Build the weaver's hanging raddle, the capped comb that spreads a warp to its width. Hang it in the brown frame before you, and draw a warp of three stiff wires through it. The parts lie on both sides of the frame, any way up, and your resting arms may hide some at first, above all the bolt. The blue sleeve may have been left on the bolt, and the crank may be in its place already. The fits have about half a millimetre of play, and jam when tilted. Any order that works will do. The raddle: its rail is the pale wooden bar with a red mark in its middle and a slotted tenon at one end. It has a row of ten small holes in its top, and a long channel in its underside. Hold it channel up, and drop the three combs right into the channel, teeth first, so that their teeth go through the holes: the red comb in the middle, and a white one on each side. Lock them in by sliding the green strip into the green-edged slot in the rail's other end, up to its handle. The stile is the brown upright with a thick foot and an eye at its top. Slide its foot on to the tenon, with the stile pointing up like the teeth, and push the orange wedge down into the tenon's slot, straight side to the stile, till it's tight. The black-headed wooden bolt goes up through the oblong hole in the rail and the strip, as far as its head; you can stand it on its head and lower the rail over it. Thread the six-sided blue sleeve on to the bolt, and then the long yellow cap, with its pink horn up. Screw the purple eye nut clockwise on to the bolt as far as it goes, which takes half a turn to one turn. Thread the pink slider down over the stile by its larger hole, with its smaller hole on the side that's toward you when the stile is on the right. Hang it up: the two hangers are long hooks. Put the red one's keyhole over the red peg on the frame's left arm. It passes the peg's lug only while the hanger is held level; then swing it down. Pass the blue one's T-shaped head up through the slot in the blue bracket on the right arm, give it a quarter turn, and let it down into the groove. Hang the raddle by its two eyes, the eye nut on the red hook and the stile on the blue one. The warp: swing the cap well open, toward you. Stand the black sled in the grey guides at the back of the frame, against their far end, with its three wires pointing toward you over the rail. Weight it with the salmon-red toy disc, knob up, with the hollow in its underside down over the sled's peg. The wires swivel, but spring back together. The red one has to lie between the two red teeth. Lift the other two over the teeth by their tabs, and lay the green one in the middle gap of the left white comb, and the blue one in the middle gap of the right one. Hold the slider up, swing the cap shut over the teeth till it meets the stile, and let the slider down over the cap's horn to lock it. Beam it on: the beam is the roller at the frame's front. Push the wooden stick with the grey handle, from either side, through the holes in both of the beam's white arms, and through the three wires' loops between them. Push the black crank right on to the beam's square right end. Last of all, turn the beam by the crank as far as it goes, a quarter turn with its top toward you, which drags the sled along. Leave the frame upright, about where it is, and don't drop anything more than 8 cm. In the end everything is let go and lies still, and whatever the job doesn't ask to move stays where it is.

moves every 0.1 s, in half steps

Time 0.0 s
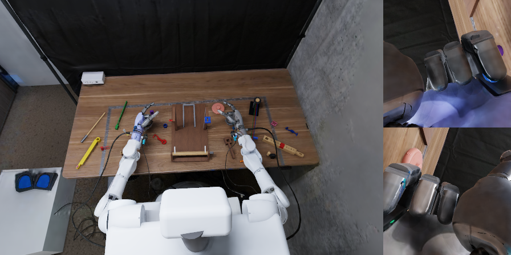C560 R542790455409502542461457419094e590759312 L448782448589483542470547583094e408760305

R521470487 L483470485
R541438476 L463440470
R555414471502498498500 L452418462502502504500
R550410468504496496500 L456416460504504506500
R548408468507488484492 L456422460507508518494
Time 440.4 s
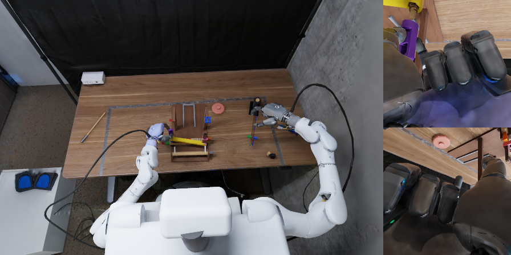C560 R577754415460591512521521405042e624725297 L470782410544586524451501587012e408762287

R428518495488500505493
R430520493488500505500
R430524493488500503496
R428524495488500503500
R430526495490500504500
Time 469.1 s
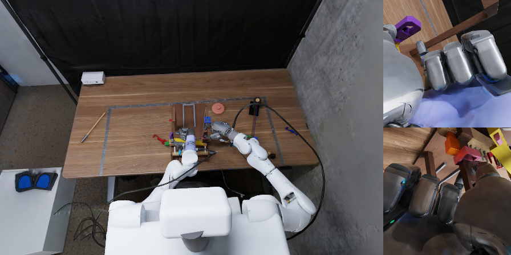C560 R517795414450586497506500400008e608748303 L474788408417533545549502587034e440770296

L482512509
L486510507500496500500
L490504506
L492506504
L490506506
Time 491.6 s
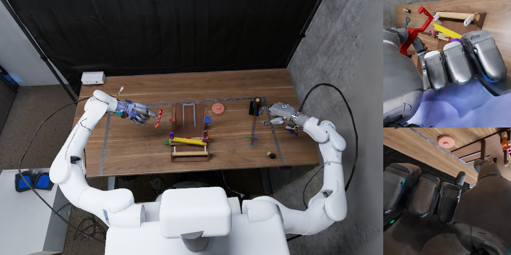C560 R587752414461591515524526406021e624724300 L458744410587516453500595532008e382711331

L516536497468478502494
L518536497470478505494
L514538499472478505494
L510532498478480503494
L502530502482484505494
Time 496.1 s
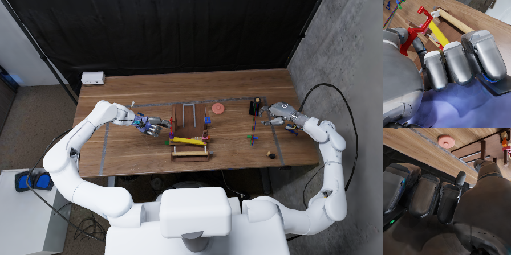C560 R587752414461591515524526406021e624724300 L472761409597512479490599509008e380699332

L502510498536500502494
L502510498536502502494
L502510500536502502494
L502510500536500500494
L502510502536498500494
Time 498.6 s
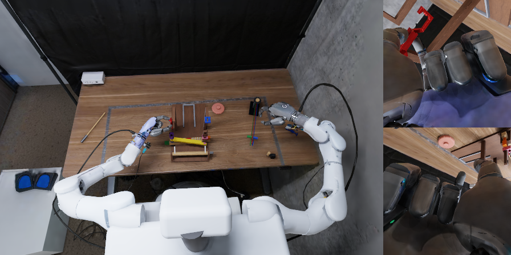C560 R587752414461591515524526406021e624724300 L472768417596524512487504599008e379726314

L500500500500500500514
L500500500500500500508
hold
hold
hold
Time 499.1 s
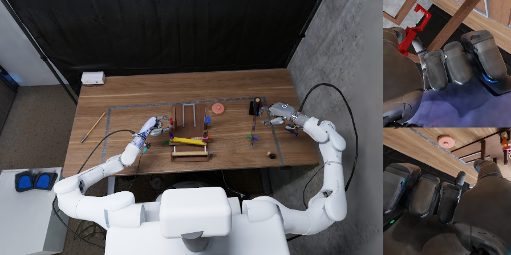C560 R587752414461591515524526406021e624724300 L472768417596524512487504599013e379726314

hold
L498504500500500500510
L496506498500500500510
L496504498500500500505
hold
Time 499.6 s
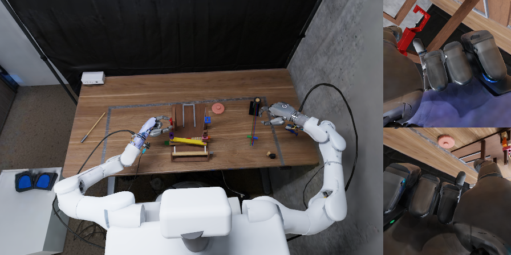C560 R587752414461591515524526406021e624724300 L471768416596524512487504599020e379726314

hold
hold
R525510515492506498500 L490498500
R549520530484512495500 L478496497
R560526539482516495500 L470494499
R539520526488510497500 L480496499
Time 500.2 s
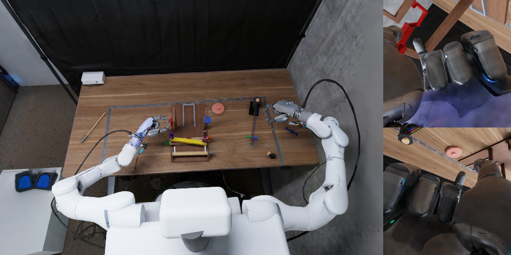C560 R595756420464593509518517403021e624721305 L468768416596524511487504599020e378724313

R537526522486510497500e493508530 L482494499
R549532526484514497500e490508536 L476490499
R556536533482518497500 L470490501498500500500
R535522520488512497500 L482494501
R533526516488512497500 L494496502
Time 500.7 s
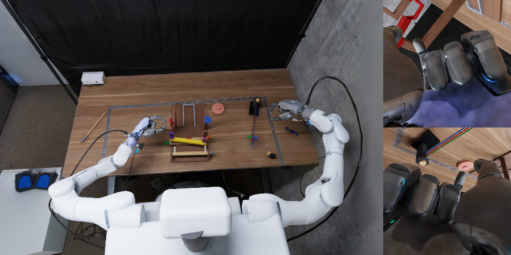C560 R604762425466594502508505400021e622721312 L463767415596524511487506599020e377722311

R547538518484514495500 L500496502
R557548523482518495500 L500496502
R533530514490512500500 L498496502
R532530510490512498505
R543540512488516495505
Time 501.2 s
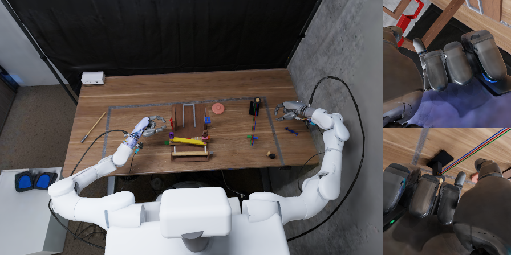C560 R616772429469595495494492400024e621721318 L463766415596524511487505599020e377722311

R551552513486520495500
R534536508490514498500
R534534506492512498500
R544542506492516496500
R554554505492520494500
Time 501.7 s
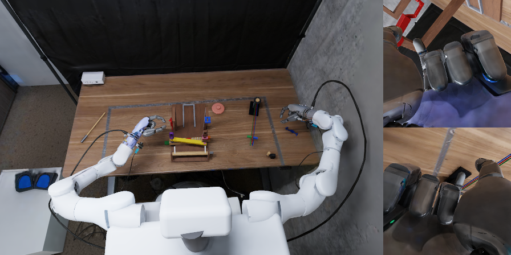C560 R625781431471595491482485403025e619722321 L463766415596524511487505599020e377722311

R534536504494514496500
R534536502496512496500
R546542502500516494500
R556554499498520494500
R536540494498512496500
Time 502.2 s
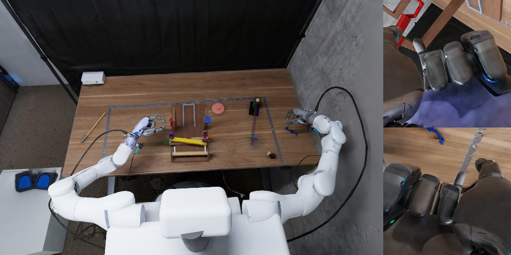C560 R637793432475597493466484407025e618724321 L463766415596524511487505599020e377722311

R536536496502512494500
R548542496506516492500
R555548491504518492500
R538534492504512496500
R532526494506510496500
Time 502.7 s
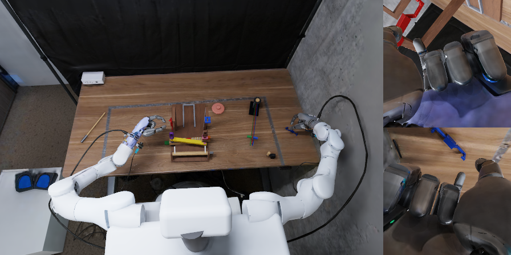C560 R648801432480598500455491411025e618727319 L463766415596524511487505599020e377722311

R532524496508510494500
R528524493506508496500
R520518495504506498500
R520514495504506496500
R516514495504504496500
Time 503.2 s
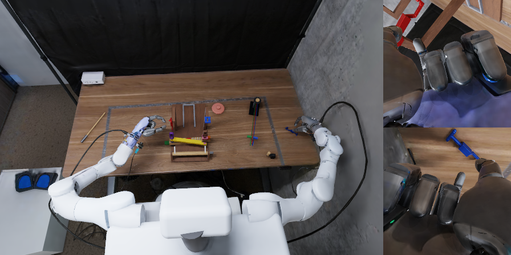C560 R653805431483598506449497414025e618728317 L463766415596524511487505599020e377722311

R512512495502502498500
R512510497504504498500
R514510499
R512512497502504498500 Le502510496
R508504498 Le502510496
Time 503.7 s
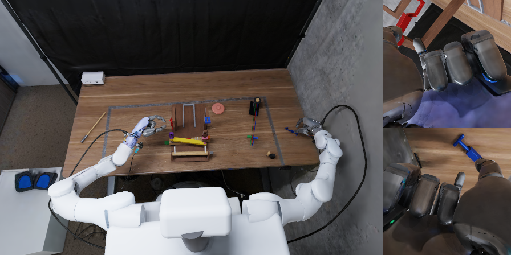C560 R657808431485598510447500415025e617730316 L463766415596524511487505599020e377722311

R502502498
hold
L502504498
L502504498
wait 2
R498516502
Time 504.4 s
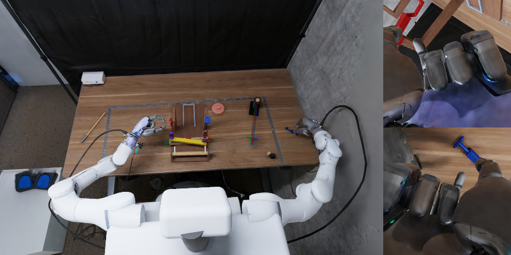C560 R657808431485598510446501416025e617730316 L463766415596524511487505599020e377723310

R496530502
R492530500
R494524500
R496520502
R494526500
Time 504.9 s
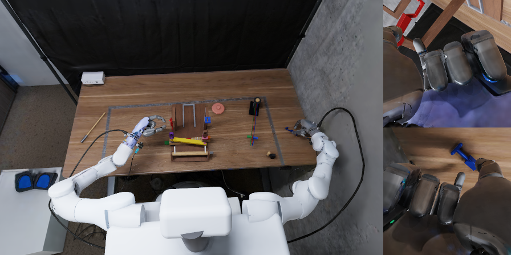C560 R656814431485598510446501416025e615732319 L463766415596524511487505599020e377723310

R496522500
R496516500
R496516500
R496516500
R494512502500500500491
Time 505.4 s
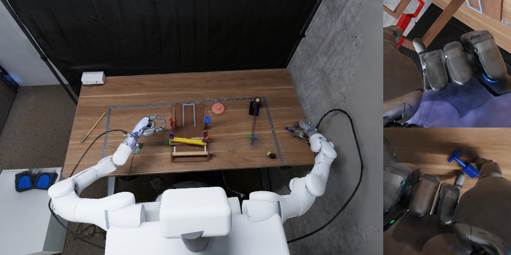C560 R655818431485598510446501416024e613732323 L463766415596524511487505599020e377723310

R494506506502500500491
R494504504
R496504500
R498504498
R498504498
R498504500
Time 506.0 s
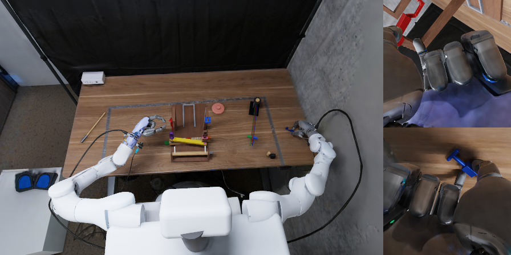C560 R655818432485598511446502416018e613733323 L463766415596524511487505599020e377723310

R498504498
R496502498
R496502500
hold
R500502498498500500483
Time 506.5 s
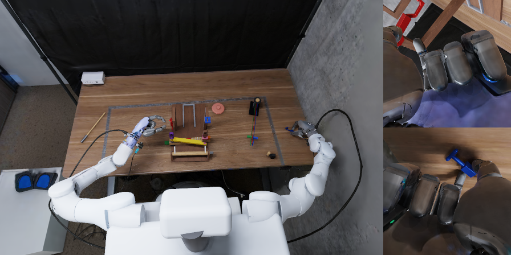C560 R654818432485598511446502416013e613733323 L463766415596524511487505599020e377723310

R500502498498500500483
R500502498500500500494
R500502498500500500494
R500502498500500500494
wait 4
R500488498
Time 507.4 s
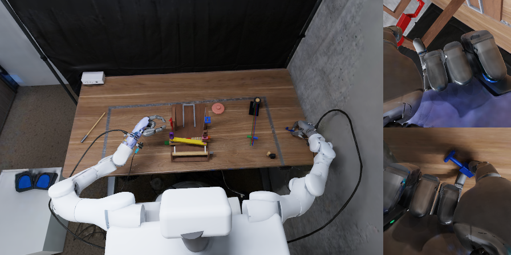C560 R654818432485598511446501416009e613733322 L463766415596524511487505599020e377723310

R500472498
R500460502
R498458504
R498476502
R500490502
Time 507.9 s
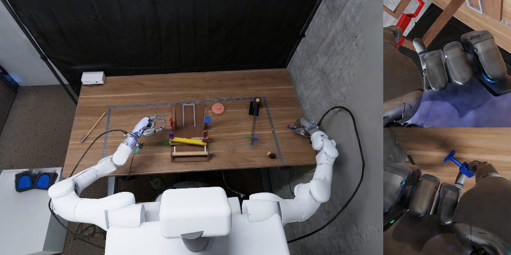C560 R654811432485598511446502416009e616731316 L463766415596524511487505599020e377723310

hold
hold
R472490499504492496494 L497486480494494496506
R444480495510484492494 L494474458488486493506
R428476495514480491494 L497468444486484491500
R428478493512480491494 L513468445487486489506
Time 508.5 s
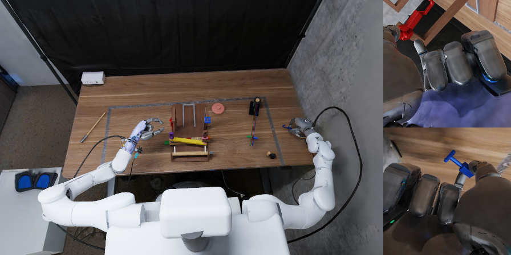C560 R646808431488598516454509412009e619731307 L460762410596522519479511597025e373716304

R428476491510482490494 L519470449487486489506
R428474493510482490494 L520470451487486487500
R454484496506488494494 L514482469490492492500
R456486494506490494494 L517486473490492494505
R446480491510488492494 L519480471488488491505
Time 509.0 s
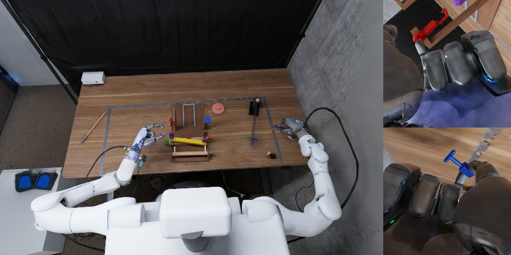C560 R632803430493597522466519408009e621729298 L463759401595516527469523592032e371713296

R426474490510482492494 L530472461487486489500e500500458
R456484492506490496494 L523474473492492492500
R458484494506490496494 L527482475492496492500
R446482489506488494494 L527498473487492489500
R426476488508486492494 L538504462483492487500
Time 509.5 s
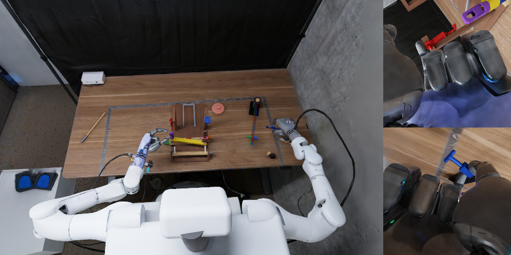C560 R616798427495596529479527406009e623728291 L469756393593511536463537585034e372714289

R456482494506492496494 L527504475488496491500
R454484492506490498494 L525512475488498493500e507526478
R445482487506490496494 L527524471482496491500e509536470
R427478484508486494494 L534524466479496489500
R454484490506492498494 L523510481488498493500
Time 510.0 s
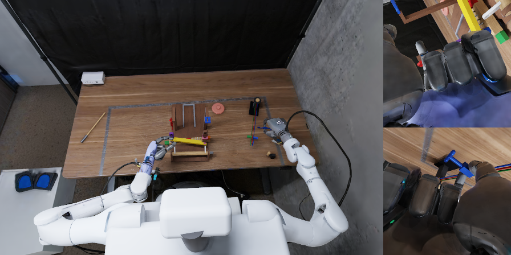C560 R604794424496594533488533406009e623727287 L475761387592510538463551578034e373720285

R456486490504492498494 L521518481488502495500
R447482487506490496494 L525536473480502493500e512530469
R429478483508488496494 L532542467476502493500e518540461
R456486490506494498494 L517520483488500495500
R456486490504494500494 L504500496
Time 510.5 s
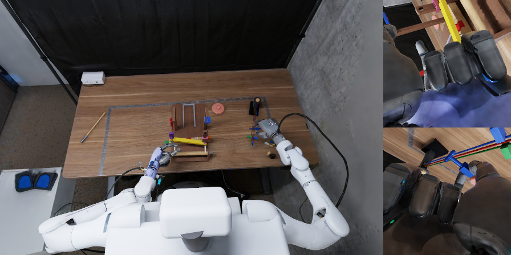C560 R590790421495592538496538407009e623727283 L481768381593511536466563570034e376727279

R445482485506492498494
R429478481506488498494 Le509514476
R457486488504492500494 Le511518471
R459486488506494498494 L498498502
R445484483506492498494 L498496504
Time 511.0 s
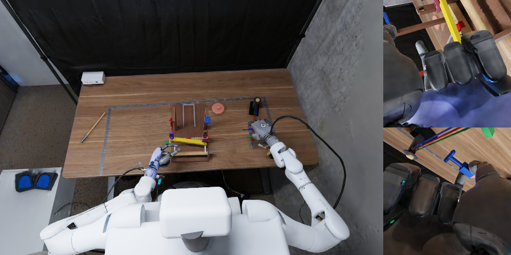C560 R578786418494591542504542409009e622728280 L481768381593511536466563570034e378730275

R425478478506488500494
R455488486504494500494 Le509512478
R457492484504494500494 Le511516475
R445488481506492500494
R427482476508488500494
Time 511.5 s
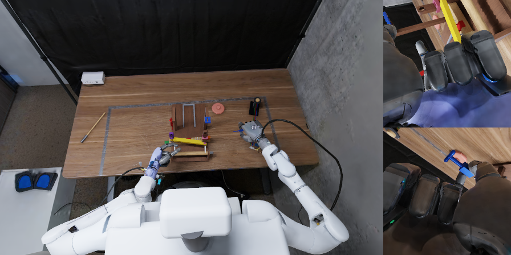C560 R564782413491588546511547412009e622728278 L481768381593511536466563570034e379732272

R455490484504494500494e502496498
R455490484504494500494
R443486479506492500494 Le507508488
R425484472508488500494 Le507508486
R455490484504494500494
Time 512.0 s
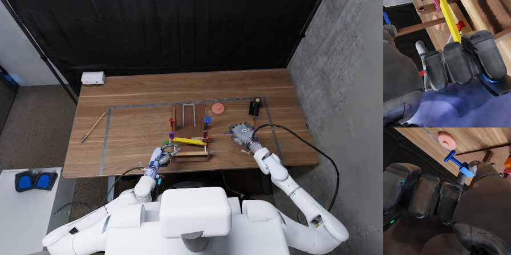C560 R551779409488586549517551415009e622729278 L481768381593511536466563570034e380733271

R455490484504494502494
R445484481508492502494
R427482474510490502494
R455490484506494502494
R455488484506494502494
